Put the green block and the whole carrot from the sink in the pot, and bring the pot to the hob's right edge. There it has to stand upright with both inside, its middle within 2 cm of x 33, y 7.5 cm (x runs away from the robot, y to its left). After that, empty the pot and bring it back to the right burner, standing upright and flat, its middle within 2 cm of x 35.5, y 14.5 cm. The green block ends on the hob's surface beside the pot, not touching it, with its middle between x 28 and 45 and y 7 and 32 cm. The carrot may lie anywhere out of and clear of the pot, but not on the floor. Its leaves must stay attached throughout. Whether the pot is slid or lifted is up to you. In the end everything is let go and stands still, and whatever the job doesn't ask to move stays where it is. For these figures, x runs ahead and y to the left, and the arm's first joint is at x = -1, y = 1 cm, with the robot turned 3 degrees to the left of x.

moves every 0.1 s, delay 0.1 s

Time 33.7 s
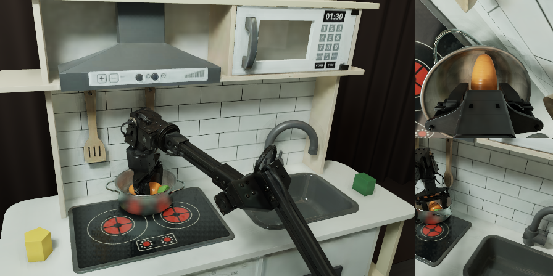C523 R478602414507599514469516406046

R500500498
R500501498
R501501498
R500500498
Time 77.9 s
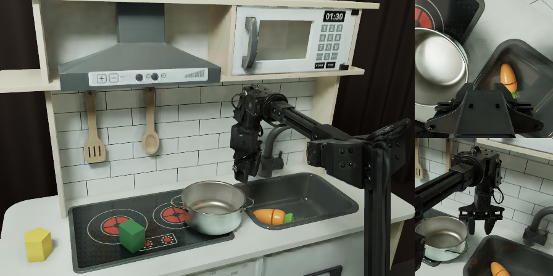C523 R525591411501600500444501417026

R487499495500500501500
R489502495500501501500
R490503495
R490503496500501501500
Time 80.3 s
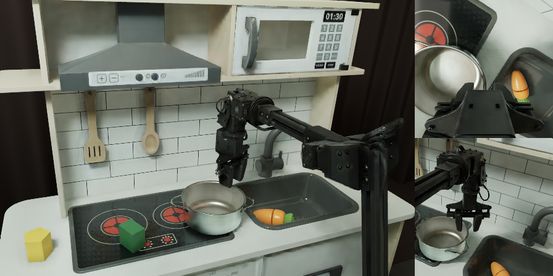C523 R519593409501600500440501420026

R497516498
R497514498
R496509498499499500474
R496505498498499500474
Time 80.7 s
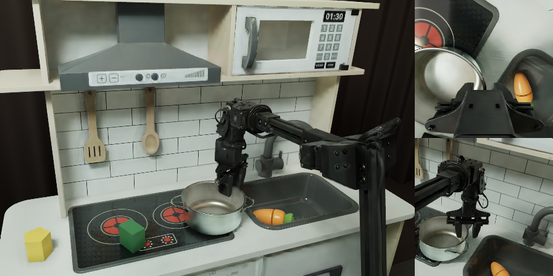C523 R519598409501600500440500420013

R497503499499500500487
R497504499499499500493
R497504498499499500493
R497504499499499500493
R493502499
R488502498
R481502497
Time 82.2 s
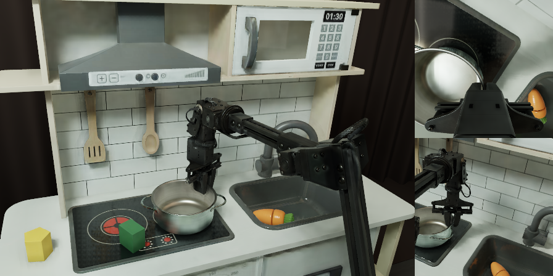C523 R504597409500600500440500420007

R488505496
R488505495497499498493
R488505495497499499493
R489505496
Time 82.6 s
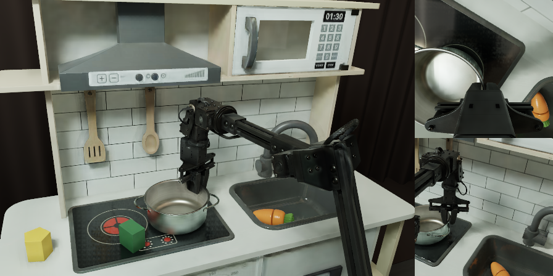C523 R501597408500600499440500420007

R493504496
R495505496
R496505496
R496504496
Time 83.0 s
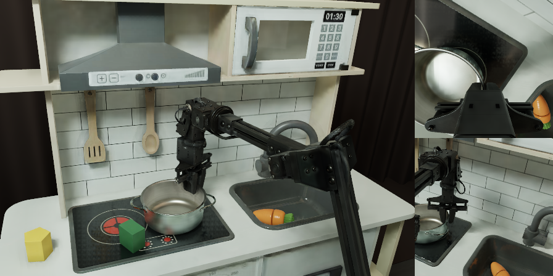C523 R500597408500600499440500420007

R496504496
R496505496
R497505496
R497505496
R497504497
R496504497
R496504496
R496505496
R497505496
R496504497
R496505496
R496504496498499499519
R496505496498499499519
R496504496498499499515
R497502497
R498503497
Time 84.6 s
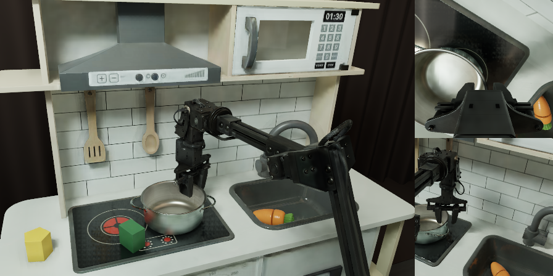C523 R500597408501600499440499420025

R498503497
R498502497
R501495499502500501500
R504489501505499504500
R507483491503499503500
R511477480
R515478473498499498524
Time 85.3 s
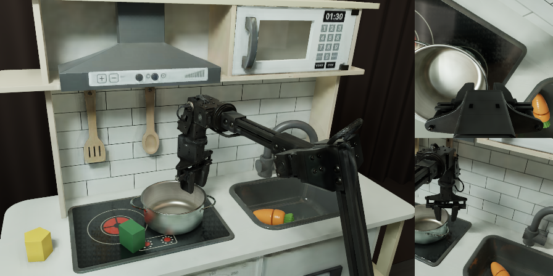C523 R502593406498600503440501420025

R517480469496499497524
R514484473496499498514
R513486475
R513488475
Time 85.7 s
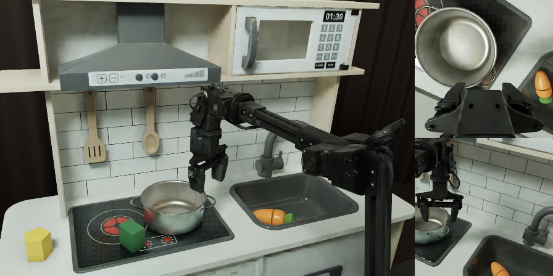C523 R508587396501600499440499420049

R512488477
R509490480499500500500
R507493484
R505494486
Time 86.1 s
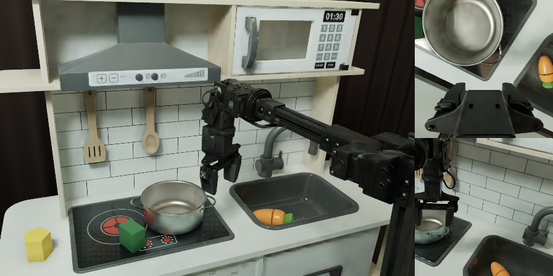C523 R513583389501600499440499420049

R504496488
R504497489498499499500
R502497490
R502497490
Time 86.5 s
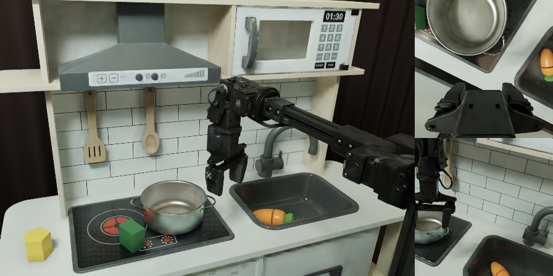C523 R515581386501600498440499420049

R503497490
R502498491
R500499493
R499499495
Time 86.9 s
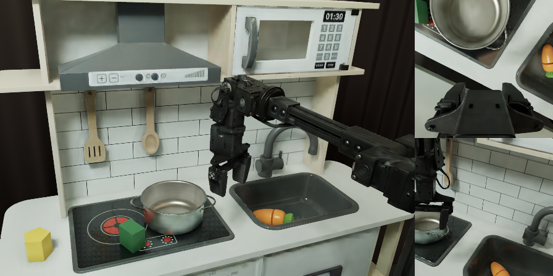C523 R516581384501600498440499420049

R499500496
R499500496
R499501496
R499500496
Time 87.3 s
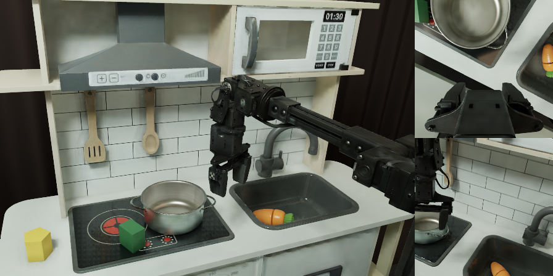C523 R516581384501600498440499420049

R499500496
R499500497
R499500497
R499501497
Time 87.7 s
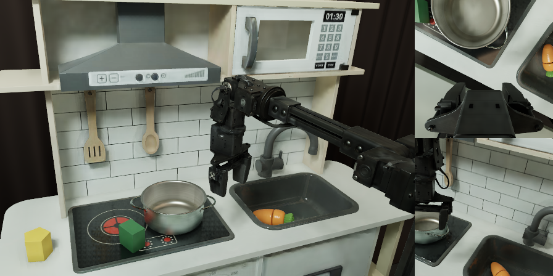C523 R516580384501600498440499420049

R499501497
R500500497
R499500497
R499500496
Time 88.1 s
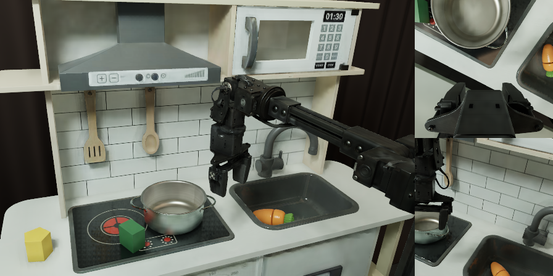C523 R516580384501600498440499420049

R499501497
R499500497
R499500497
R499501496
R499500496
R499500497
R499500497
R499500496
R499500496
done
